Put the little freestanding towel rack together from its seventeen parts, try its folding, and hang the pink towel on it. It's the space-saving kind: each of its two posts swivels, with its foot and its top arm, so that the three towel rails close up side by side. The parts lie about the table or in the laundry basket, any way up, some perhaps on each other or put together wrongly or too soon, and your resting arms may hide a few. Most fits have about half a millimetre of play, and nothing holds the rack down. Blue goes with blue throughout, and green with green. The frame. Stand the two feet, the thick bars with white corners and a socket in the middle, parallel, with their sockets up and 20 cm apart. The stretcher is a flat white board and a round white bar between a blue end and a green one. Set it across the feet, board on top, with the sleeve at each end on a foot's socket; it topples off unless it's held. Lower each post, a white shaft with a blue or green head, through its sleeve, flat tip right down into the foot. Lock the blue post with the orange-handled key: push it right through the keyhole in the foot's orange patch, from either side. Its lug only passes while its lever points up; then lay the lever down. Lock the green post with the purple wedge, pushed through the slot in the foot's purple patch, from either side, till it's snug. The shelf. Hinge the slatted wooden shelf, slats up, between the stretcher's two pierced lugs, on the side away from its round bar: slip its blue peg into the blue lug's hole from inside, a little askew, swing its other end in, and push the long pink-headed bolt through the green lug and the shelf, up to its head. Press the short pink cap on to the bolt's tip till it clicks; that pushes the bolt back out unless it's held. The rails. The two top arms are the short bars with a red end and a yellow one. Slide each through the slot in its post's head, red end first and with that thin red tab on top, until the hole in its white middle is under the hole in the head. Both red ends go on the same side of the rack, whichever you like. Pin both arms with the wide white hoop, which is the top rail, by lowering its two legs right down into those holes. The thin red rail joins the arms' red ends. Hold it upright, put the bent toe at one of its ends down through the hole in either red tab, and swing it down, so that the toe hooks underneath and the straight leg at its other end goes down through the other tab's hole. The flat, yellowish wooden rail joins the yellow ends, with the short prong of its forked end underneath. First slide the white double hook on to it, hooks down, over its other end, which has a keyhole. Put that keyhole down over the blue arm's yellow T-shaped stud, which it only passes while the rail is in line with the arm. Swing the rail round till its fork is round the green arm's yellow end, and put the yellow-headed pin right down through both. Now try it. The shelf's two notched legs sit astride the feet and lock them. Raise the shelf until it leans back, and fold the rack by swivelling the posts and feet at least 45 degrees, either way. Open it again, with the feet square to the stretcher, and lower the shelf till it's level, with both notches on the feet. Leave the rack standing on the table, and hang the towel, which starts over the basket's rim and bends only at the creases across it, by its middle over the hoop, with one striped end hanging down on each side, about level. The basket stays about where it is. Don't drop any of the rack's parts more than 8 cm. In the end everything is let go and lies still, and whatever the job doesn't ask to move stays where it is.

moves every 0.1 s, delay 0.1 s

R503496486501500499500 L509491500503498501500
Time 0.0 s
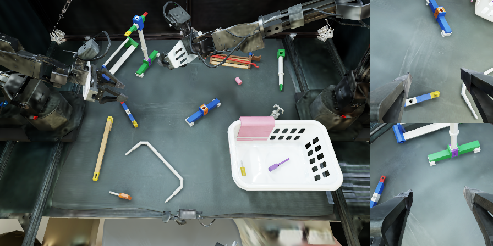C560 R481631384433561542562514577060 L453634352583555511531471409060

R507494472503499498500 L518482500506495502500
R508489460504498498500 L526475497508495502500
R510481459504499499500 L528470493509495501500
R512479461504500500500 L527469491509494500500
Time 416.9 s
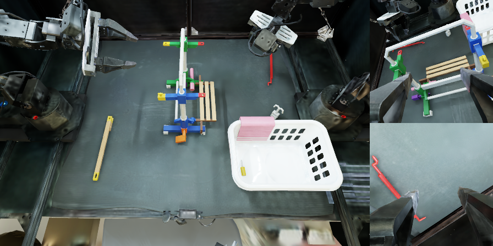C560 R560639399481597514416477549046 L467599356596529507498531405059

R526515499497490491500 L492492500491495501500
R525514498496491492500 L492494500492496501500
R524513496496489492500 L492494501491495501500
R525514496495490492500 L492493501490495501500
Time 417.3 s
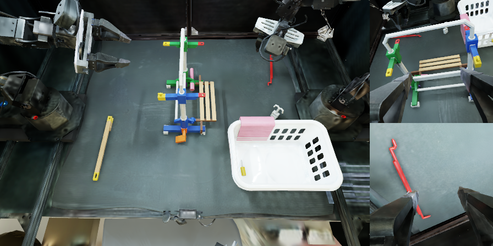C560 R569643399489599509408486537046 L463598356594532509504517401059

R518510497496494494500 L495495500494497500500
R515508496496494495500 L497494501495497500500
R514508495497494496500 L496495501495497500500
R515508495497494496500 L496495501495497500500
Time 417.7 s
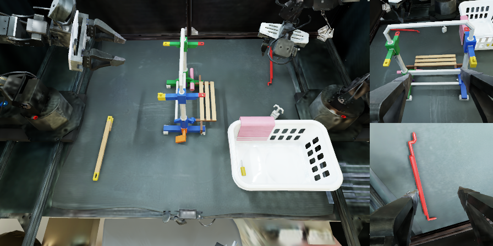C560 R574646399494600505404493528046 L461597356594534511509506401059

R513507496497495496500 L498495500496498500500
R511506496497496497500 L498495500497498500500
R510505496497496497500 L498494501497498500500
R511506495497496497500 L499494501498498500500
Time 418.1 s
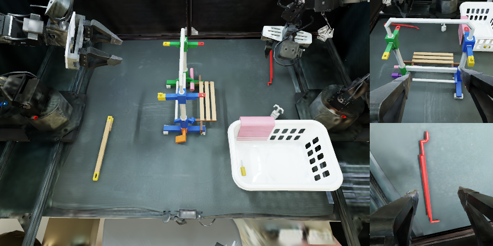C560 R578648398497600503403496522046 L459597356593535511512499401059

R511506495497496497500 L499494501497498500500
R508504496497498497500 L500495501
R505503497498499498500 L501495501
R504503497 L502495501
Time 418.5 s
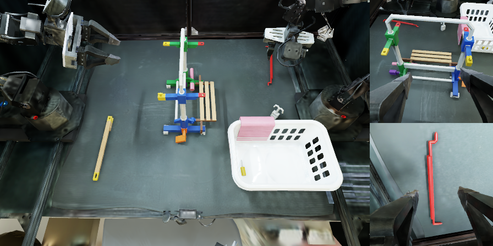C560 R580649398498600501402498519046 L458597356593536512514495401059

R503502497 L502495501
R503502498 L502495502
R503502498 L503495501
R503502498 L502497501
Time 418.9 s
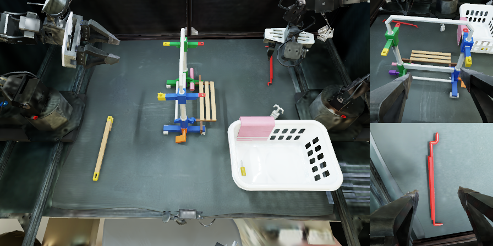C560 R580649398499600501402499519046 L458596356593535512514495401059

R502501498 L502499501
hold
hold
hold
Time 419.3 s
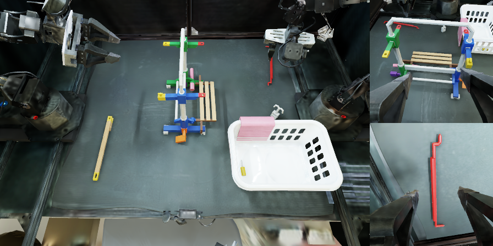C560 R581650397500600500402500519046 L458596356593535512514496401059

hold
hold
R500514500500499500485
R501526500500499500485
R500530500501499499492
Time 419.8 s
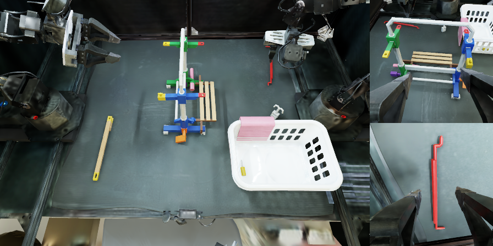C560 R581652397500600500402500518036 L458596356593535512514496401059

R500527500
R500522500
R499519499
R499515499
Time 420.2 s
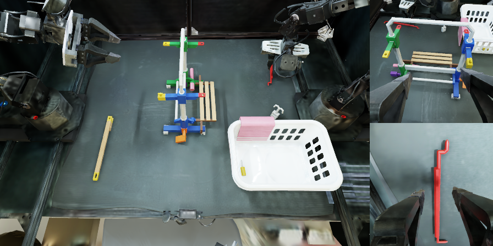C560 R582661397501600500402501517032 L458596356593535512514496401059

R499512499
R499507499
R499507499
R498508499
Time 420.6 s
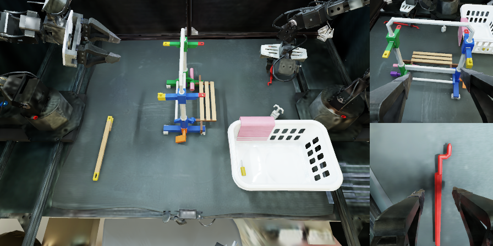C560 R582665397501600500402501517032 L458596356593535512514496401059

R499509499
R499509499
R499507499
R499504498
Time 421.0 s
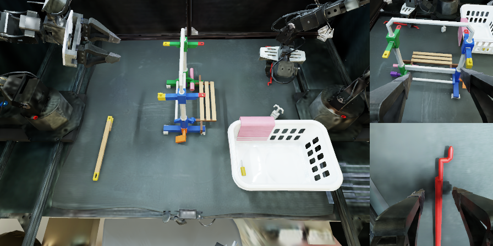C560 R582668397501600500402501517032 L458596356593535512514496401059

R500502498
R500501498
hold
hold
hold
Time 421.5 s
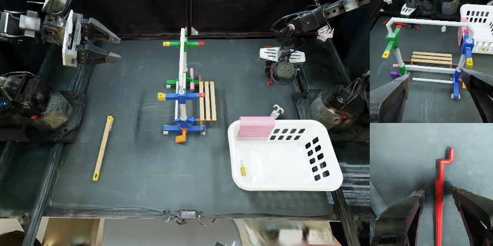C560 R582668397501600500402501518032 L458596356593535512514496401059

hold
hold
hold
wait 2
R500500501500500500468
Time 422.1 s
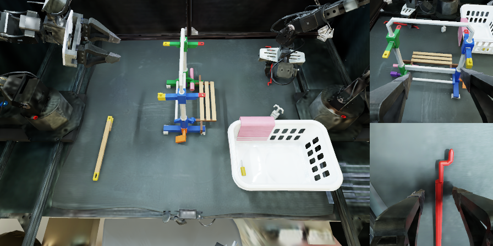C560 R582668397501600500402501518032 L458596356593535512514496401059

R499500500500500500468
R499500500500500500482
R500500500500500500493
R500500500500500500493
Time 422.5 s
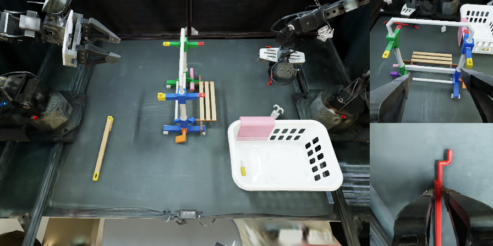C560 R582668396501600500402501518008 L458596356593535512514496401059

R500500501500500500493
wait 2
R500486501
R499472501
R498460503
R497456504
R497457504
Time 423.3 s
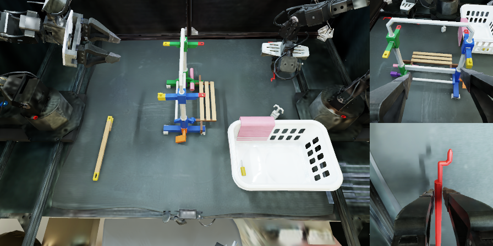C560 R582660396502600499402502518008 L458596356593535512514496401059

R493461499499505504493
R487464497498511506493
R481475494497517509493
R478484492496519510493
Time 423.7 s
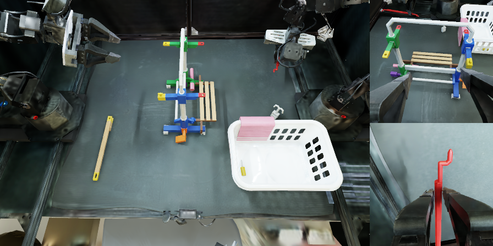C560 R580648394498600497403499526008 L458596356593535512514496401059

R476490491494520510493
R475490490494519510493
R475491490493520510493
R475491491493520510493
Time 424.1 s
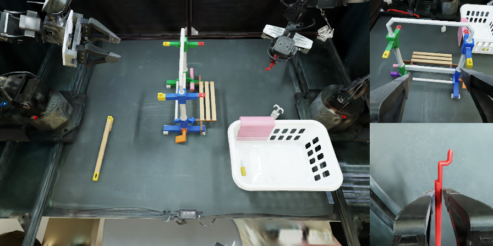C560 R573646390487599491414493550008 L458596356593535512514496401059

R475491491492520509493
R475490492492520509493
R475489492492519509493
R474489492491519509493
